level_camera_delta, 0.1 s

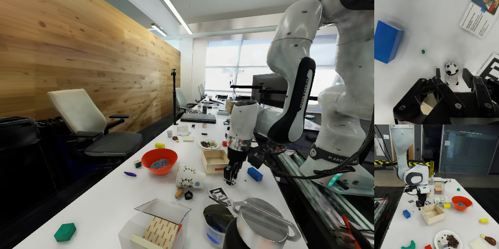R 207 409 427, 0 100 0, -71 1 -70, 50. Camera 428, 1 34 94, 100 -2 0

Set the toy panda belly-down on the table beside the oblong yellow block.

R500500500500500500460
